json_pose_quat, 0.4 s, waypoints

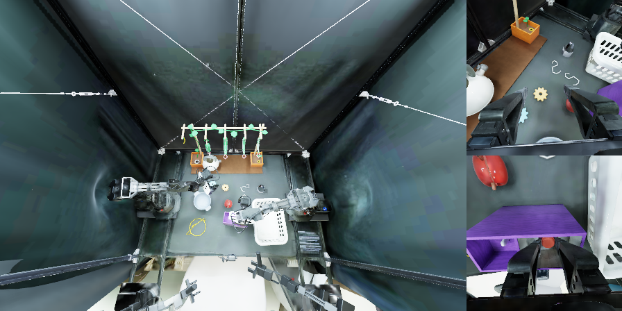R -110 -48 114, 0 0 -100, -16 -99 0, 21. L 120 108 192, 35 -76 -54, -84 -51 17, 60. Camera -217 19 1254, 44 -1 -90, 2 -100 2
{"right": {"position": [-0.110, -0.048, 0.114], "rotation": [0.001, 0.997, -0.081, -0.001], "gripper": 0.021}, "left": {"position": [0.120, 0.108, 0.192], "rotation": [0.299, 0.783, -0.395, 0.375], "gripper": 0.060}}

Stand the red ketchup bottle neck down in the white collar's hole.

{"right": {"position": [-0.109, -0.048, 0.136], "rotation": [-0.002, 0.997, -0.080, -0.004], "gripper": 0.005}, "left": {"position": [0.117, 0.108, 0.200], "rotation": [0.346, 0.795, -0.356, 0.350]}}
